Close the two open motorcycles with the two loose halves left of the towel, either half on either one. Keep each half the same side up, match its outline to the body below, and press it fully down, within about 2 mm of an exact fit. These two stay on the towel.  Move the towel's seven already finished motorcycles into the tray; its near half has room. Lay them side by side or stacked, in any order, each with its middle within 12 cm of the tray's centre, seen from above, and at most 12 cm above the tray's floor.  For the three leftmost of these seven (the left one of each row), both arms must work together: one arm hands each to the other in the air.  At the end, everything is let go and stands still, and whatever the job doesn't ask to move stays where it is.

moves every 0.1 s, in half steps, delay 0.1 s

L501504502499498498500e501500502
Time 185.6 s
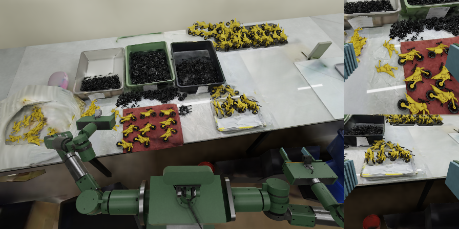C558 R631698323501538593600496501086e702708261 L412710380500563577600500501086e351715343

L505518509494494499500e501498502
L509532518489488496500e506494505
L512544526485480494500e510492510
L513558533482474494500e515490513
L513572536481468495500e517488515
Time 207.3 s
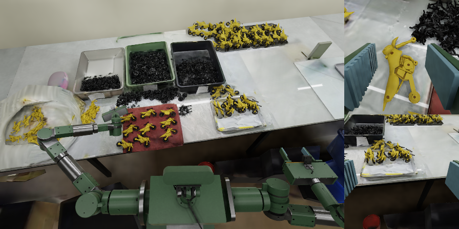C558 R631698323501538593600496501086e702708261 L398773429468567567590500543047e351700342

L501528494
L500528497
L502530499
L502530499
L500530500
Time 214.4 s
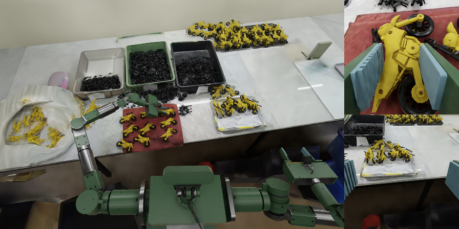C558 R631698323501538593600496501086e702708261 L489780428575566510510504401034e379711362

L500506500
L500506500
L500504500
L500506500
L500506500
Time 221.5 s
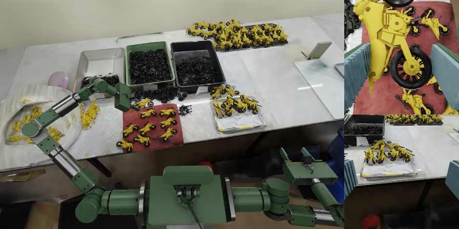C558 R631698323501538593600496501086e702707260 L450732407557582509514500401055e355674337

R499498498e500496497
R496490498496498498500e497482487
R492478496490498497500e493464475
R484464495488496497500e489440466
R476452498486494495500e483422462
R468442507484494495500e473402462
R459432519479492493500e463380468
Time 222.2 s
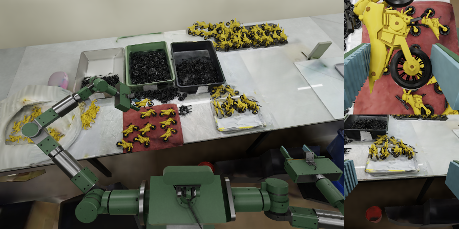C558 R626689322499546589600494505086e699693254 L450732407557582509514500401055e355674337

R446424535478490492500e451364483
R431422554480490490500e437350501
R415422574479488489500e423342525
R398430597479484489500e408340554
R381444621479482489500e394348582
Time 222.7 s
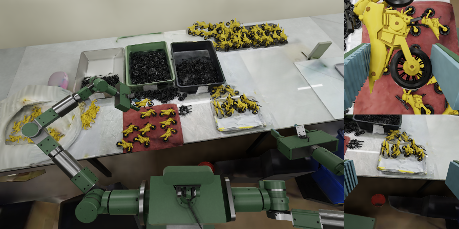C558 R611670333495561579598488515086e686661252 L450732407557582509514500401055e355674337

R363462640480478488500e379358612
R344486654481476489500e366378637
R329514661481474489500e355404659
R313544661484472489500e346434673
R302574652484470492500e342468679
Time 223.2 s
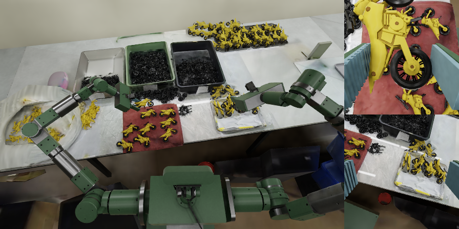C558 R569662375484574565590484540086e650627287 L450732407557582509514500401055e355674337

R295602637485468494500e340500675
R291622619486468498500e341528667
R293636595487468500500e347554652
R302642568488470501500e355572633
R312642542488470504500e365582610
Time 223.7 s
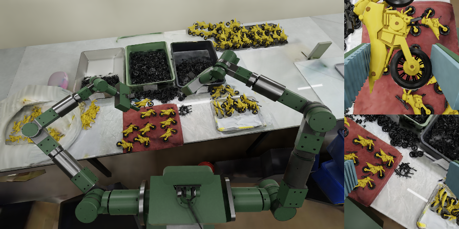C558 R521686405471581551576487564086e614629326 L450732407557582509514500401055e355674337

R326634521489474506500e379588589
R346622504491478507500e392586569
R370604492492480506500e410578550
R396582487494484505500e429566535
R423560486495490504500e449548522
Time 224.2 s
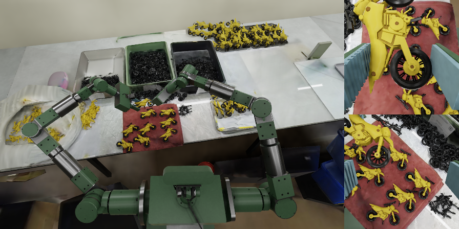C558 R477720411456583535559497581086e584650348 L450732407557582509514500401055e355674337

R456536489498494504500e470528511
R482514494e491510505
R496502498
hold
hold
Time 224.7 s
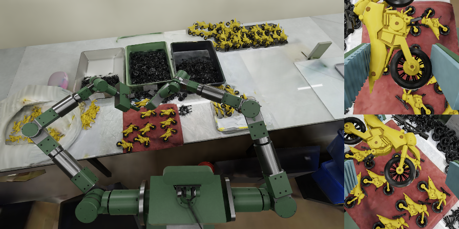C558 R469726409453582533555499583086e577656351 L450732407557582509514500401055e355674337

hold
R494516502e496508505
R486544508502500503500e491520512
R485550507e493522513
R494528502e498512507
R498508501
R500500500
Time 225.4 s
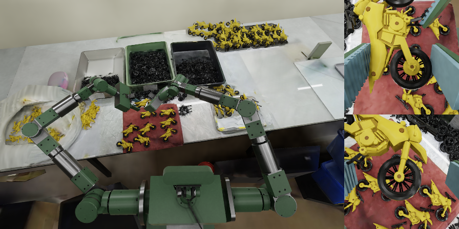C558 R466733410452581534555499583086e576660353 L450732407557582509514500401055e355674337

hold
hold
R500500500498500501460
R500500500500500503460
R500500500500500500460
R500500500500500500460
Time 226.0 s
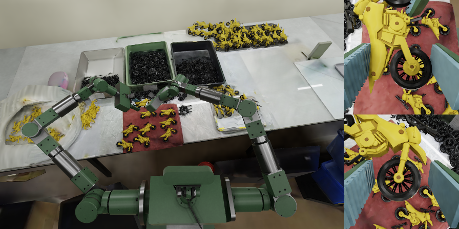C558 R466733411451580534556499583052e577660353 L450732407557582509514500401055e355674337

R499500498500500500460
R500500500500500500465
R500500500500500500465
R500500500500500500465
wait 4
L500500500500500500514
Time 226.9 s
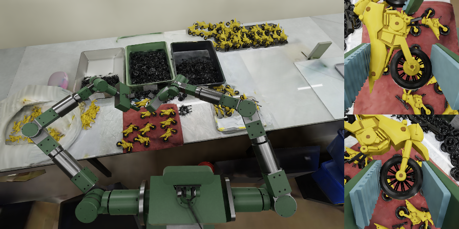C558 R466733410451581533555499583037e576660353 L450732407557582509515500401055e355674337

L500500500500500500513
L500500500500500500509
hold
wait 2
L486480498
L475460497
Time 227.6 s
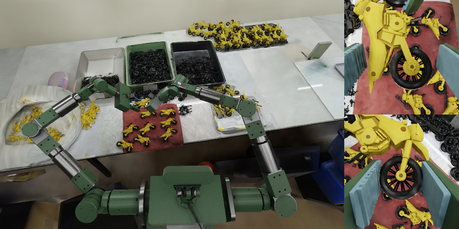C558 R466733410451581533555499583037e576660353 L450731407556582508515500401068e355674336

L469450496
L468448495
L480468498
L494490499
hold
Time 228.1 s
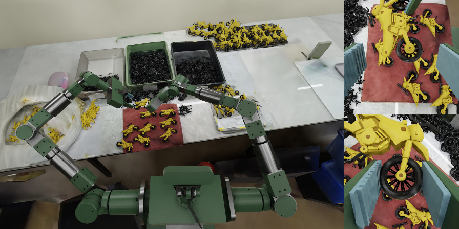C558 R466733410451581533555499583037e577660353 L443721406556582509515501401068e353672333

hold
R508500504e507500502
R529500515e525500509
R559502530497504500490e551502516
R590504541497506500490e577504524
R617506549497504500490e604508526
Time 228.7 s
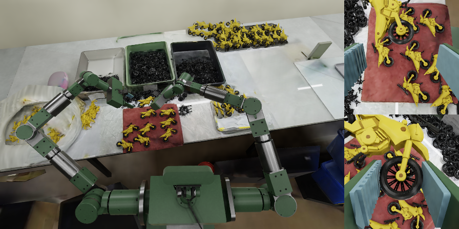C558 R472733414452581534557500582037e582660354 L443721406556582509515501401068e353672333

R641510550496504501490e624514525
R662514551494506502490e644520519
R678520544496506501490e657528510
R690526532496506501490e667536497
R697532522497508502490e673544482
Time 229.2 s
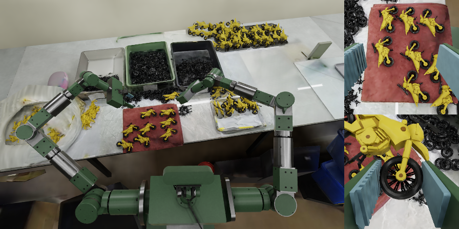C558 R515737426453582532560503580037e619665359 L443721406556582509515501401068e353672333

R699536508497508502490e674550463
R696540492498506501490e669554447
R690542477500506503490e661558430
R683542464501508502490e652558415
R670540454501508502490e634558406
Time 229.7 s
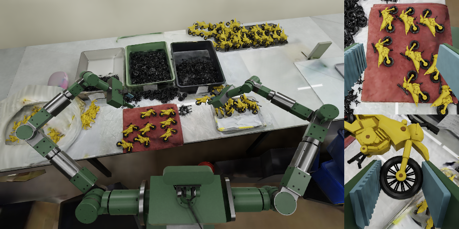C558 R565748424454582534564504577037e662678347 L443721406556582509515501401068e353672333

R653538449503506500490e615556400
R635538446502506499490e597550399
R617534445502506499490e579544403
R596528448503506498490e562538411
R576522454503506498490e545528424
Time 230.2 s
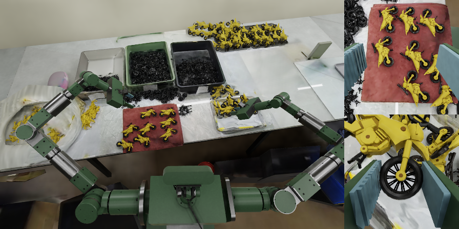C558 R600757410456582538567502574037e688691323 L443721406556582509515501401068e353672333

R553516467e530520444
R531508481e517512466
R511504491e506506488
hold
hold
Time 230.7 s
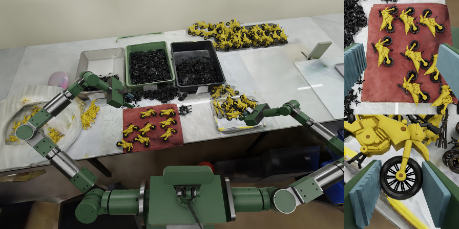C558 R610760403458582539568501573037e694695312 L443721406556582509515501401068e353672333

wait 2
R500532500e500508503
R499592498e500522510
R498608491e500526510
R498558491e499516506
R498512497
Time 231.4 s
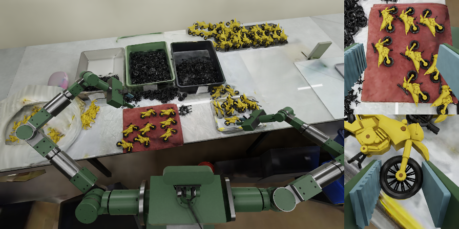C558 R610775403458582539569501573037e694699313 L443721406556582509515501401068e353672333

R500500500
hold
hold
R500512500500502500490
R500524500
R499518498
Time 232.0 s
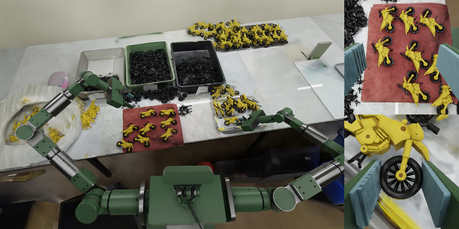C558 R610776403458582540569500573037e694699313 L443721406556582509515501401068e353672333

R499520498
R500524500
R500530500
R500518500
R499506498497500500514
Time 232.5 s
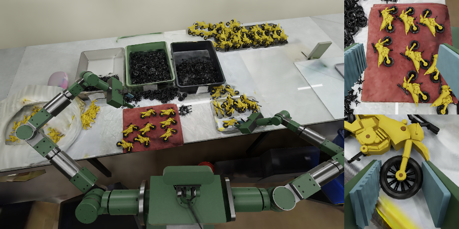C558 R609783402458582539569501573037e694701315 L443721406556582509515501401068e353672333

R500500500500502500509
R500500500500500500505
hold
hold
hold
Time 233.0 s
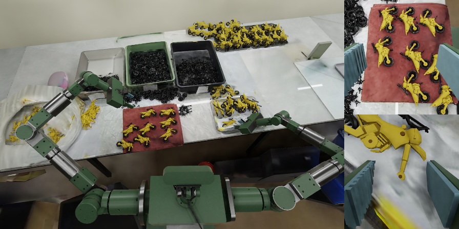C558 R609783402458582539569501572046e694701315 L443721406556582509515501401068e353672333

hold
R500478500
R500456500
R470430501500484500504
R439416500500468500500
R426410499501462502500
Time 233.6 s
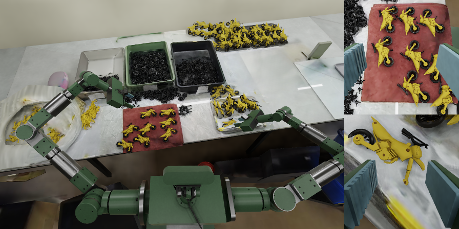C558 R605773402455582535563501578048e693699316 L443721406556582509515501401068e353672333

R428410498501462502500
R457448500500478500500
R486484501
R500500500
hold
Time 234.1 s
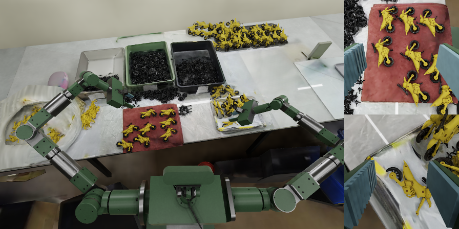C558 R593759402448582526545501589049e689695324 L443721406556582509515501401068e353672333

hold
L493512501501496502500e495504496
L472544504501490504500e481516489
L447582506499482508500e464532480
L429614500497474510500e451548470
L425634488499472508500e442558459
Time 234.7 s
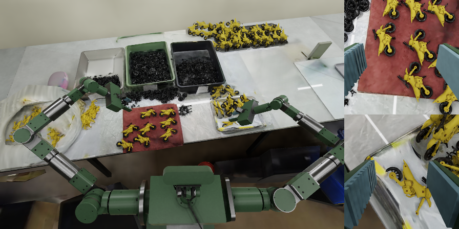C558 R593759402448582526545501589049e689695324 L435733407552584514525501403068e348677329

L429640471502472506500e439564448
L444634455501474502500e442568441
L465618441502480496500e448566439
L485596435502486493500e455562439
L499572437503488490500e465552446
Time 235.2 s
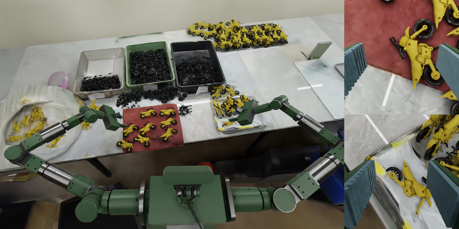C558 R593759402448582526545501589049e689695324 L421767397545585526546502411068e334692316

L507550447501492489500e474540457
L507526467499496493500e486524473
L503508488e495510491
hold
hold
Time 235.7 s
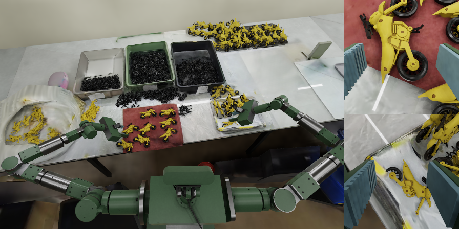C558 R593759402448582526545501589049e689695324 L422776388549582529550500414068e329700308

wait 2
L506512498
L510522497503500500500
L508516497
L503518498
L500526500
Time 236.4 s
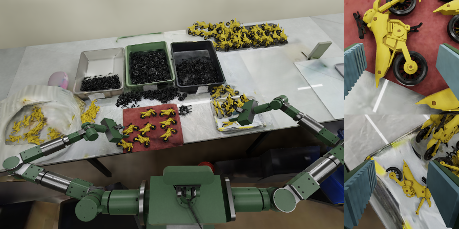C558 R593759402448582526545501589049e689695324 L424779387549582530550501414068e329701309

L499528498
L500516500500500500460
L500504500500500500460
L500500500500500500460
L500500500500500500460
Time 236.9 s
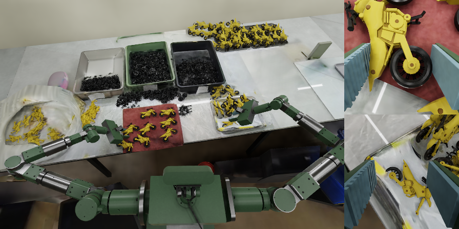C558 R593759402448582526545501589049e689695324 L424783387549582530550501414055e329702309

L500500500500500500460
L500464500
L500430500
L529416505
L556418507500498500490
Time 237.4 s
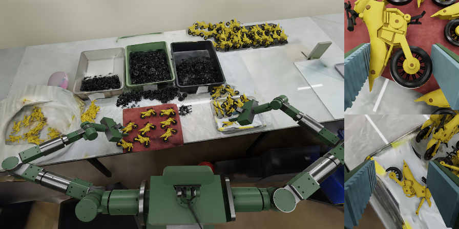C558 R593759402448582526545501589049e689695324 L424775387549582530551501414055e330699309

L566416507
L566418507500498500490
L566418507
L568418506503498500490
L566418507
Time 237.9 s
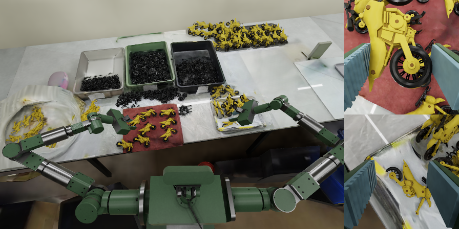C558 R593759402448582526545501589049e689695324 L442753389548582530553500415055e338684319

L566418507501498502490
L568418506
L568418506500498500490
L539452505
L511488501
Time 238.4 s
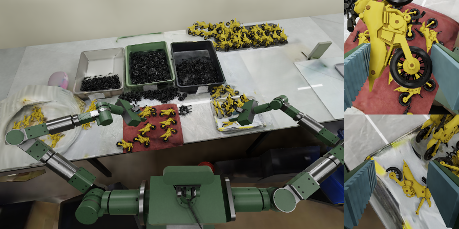C558 R593759402448582526545501589049e688695324 L458732390548582532555501417055e350667326

hold
hold
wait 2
R495498504e496500505
R478490517503496498500e482498526
R453478537505492494500e463494554
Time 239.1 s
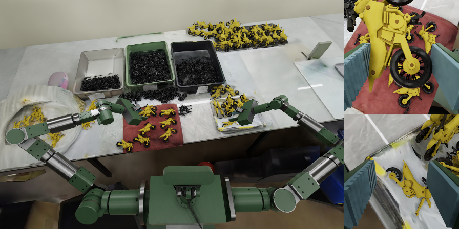C558 R593759403449582525545500589049e687695326 L459731391548582532555501417055e351666326

R424466552507490492500e442492578
R394456560508488494500e421490594
R367448560508486494500e399492604
R341444553508484494500e380494609
R320440539508484497500e360498604
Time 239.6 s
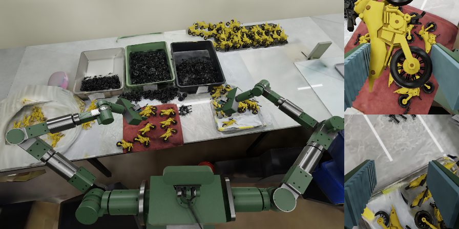C558 R572749416451583526537493593049e671693345 L459731391548582532555501417055e351666326

R302440522504486499500e346500595
R293442501501486502500e333504582
R289446477498484504500e327508564
R299454456495486504500e328510546
R311462439492488503500e333510529
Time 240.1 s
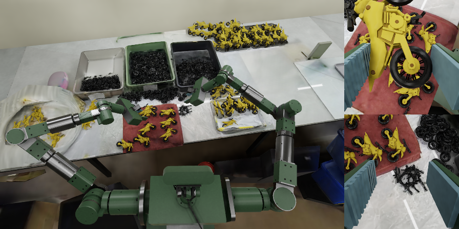C558 R517733419448583521524490597049e627694368 L459731391548582532555501417055e351666326

R329470430490490503500e346512514
R354478426490490503500e364510502
R384484433491492502500e391510494
R417490446493494501500e420508491
R453496466494496499500e452504494
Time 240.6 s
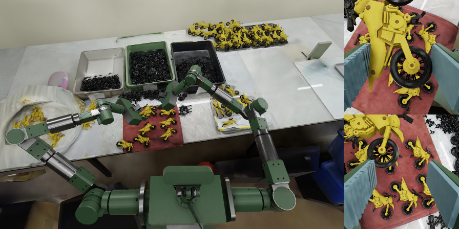C558 R479726403445583510517499599049e593696371 L459731390548582532555501417055e351666326

R482498486e482500496
R496500498
hold
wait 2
R494514502501500502500e501512502
R484544502501500504500e501532504
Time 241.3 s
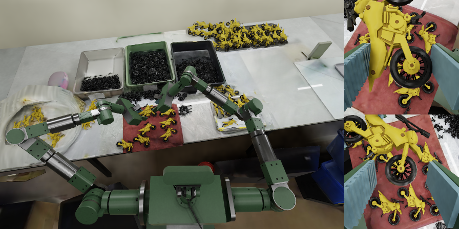C558 R475726400445583508516501599049e588697370 L459731390548582532555501417055e351666326

R483550501e501536504
R492528499e500520503
R497508500
hold
hold
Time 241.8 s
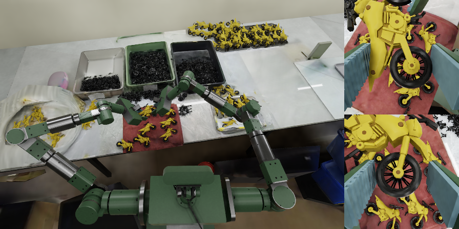C558 R473734401444582508516501599049e588702371 L459731390548582532555501417055e351666326

hold
R500500500501500502460
R500498500501500502460
R500500500500500500464
R500500500500500500465
R500500500500500500465
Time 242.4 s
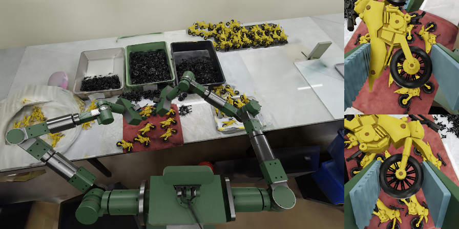C558 R472733400443582509516501599037e588702371 L459731391548582532555501417055e351666326

hold
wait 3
L500500500500500500514
L500500500500500500513
L500500500500500500509
hold
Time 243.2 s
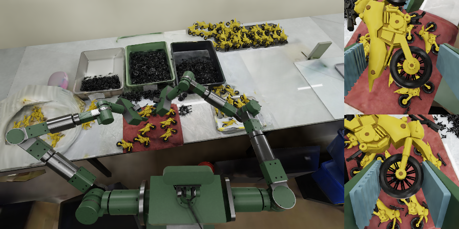C558 R472733400443582509516501599037e588702371 L459731391548582532555501417068e351666326

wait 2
L489480493
L478460484
L474450482
L472448481
L483468491
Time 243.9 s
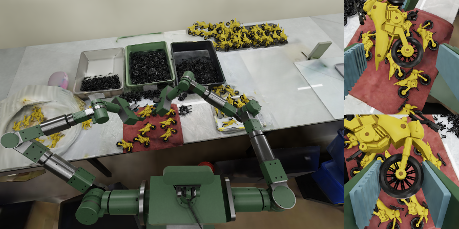C558 R472733400443582509516501599037e588702371 L454724387547582532555500417068e348666322

L494490499
hold
hold
R508500507e508498501
R531502524502504499490e528496503
R564504546506508498490e555494508
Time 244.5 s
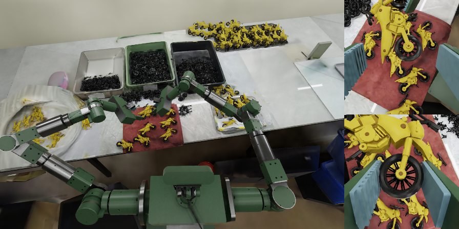C558 R474733401443582509516501599037e590702371 L453721386548582532555501417068e347665319

R597506566508508497490e582490507
R630510582506510495490e605486504
R658512589506514495490e627482497
R686512589506518495490e646482485
R708514581506520495490e657480471
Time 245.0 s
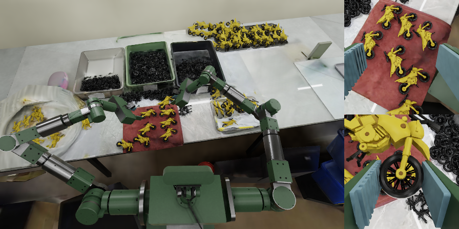C558 R505736420448583519526494596037e615699370 L453721386548582532555501417068e347665319

R728516571505520494490e667480454
R741520553504520495490e669484437
R747522531500522497490e668488417
R747526508499524498490e662490399
R739528484498524501490e651494385
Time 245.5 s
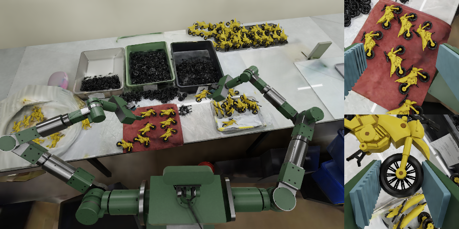C558 R566741433456584530542490590037e657695355 L453721386548582532555501417068e347665319

R727530465497524502490e637500373
R706532449496524505490e618504368
R683534436495522506490e601510366
R660534429496520508490e582514370
R630530429497518510490e563514380
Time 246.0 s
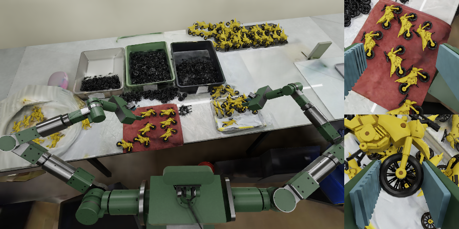C558 R619750421459584536559495580037e688695324 L453721386548582532555501417068e347665319

R605528433496516508490e547514395
R580524443496514508490e533514416
R555518457498510507490e524512436
R532510475498506504490e512508463
R511502491e505502486
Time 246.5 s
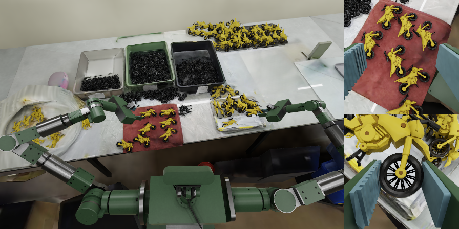C558 R641756407458582538569501573037e699698301 L453721386548582532555501417068e347665319

hold
hold
hold
hold
R500540503e500508500
R501612502e502520503
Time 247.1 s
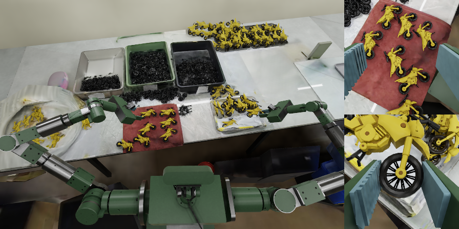C558 R641757407458582539569501572037e699699300 L453721386548582532555501417068e347665319

R502630496e501524504
R501570492e501512502
R500516497
hold
hold
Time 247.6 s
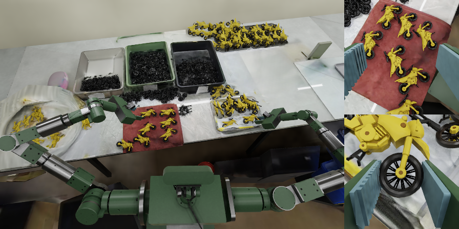C558 R642775406458582538569502573037e699702300 L453721386548582532555501417068e347665319

hold
R500512500
R500524500
R499518498
R499518498
R500524500
R500528500
